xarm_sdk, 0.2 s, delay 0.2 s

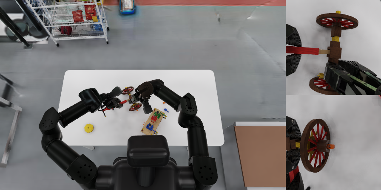R 498 92 55, 11 33 -94, -49 84 23, 21. L 481 180 51, 23 -40 -89, -85 -52 1, 15. Camera 29 1 1346, 37 1 -93, 1 -100 -1
right.set_servo_cartesian([497.5, 92.0, 55.1, 166.0, 14.7, -153.3])
right.set_gripper_position(194)
left.set_servo_cartesian([481.4, 179.5, 50.6, 179.3, -27.3, -58.1])
left.set_gripper_position(134)

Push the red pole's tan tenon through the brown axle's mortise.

right.set_servo_cartesian([493.9, 95.9, 55.2, 165.2, 14.6, -153.0])
right.set_gripper_position(0)
left.set_servo_cartesian([479.5, 182.8, 52.8, 179.9, -27.4, -58.3])
left.set_gripper_position(0)
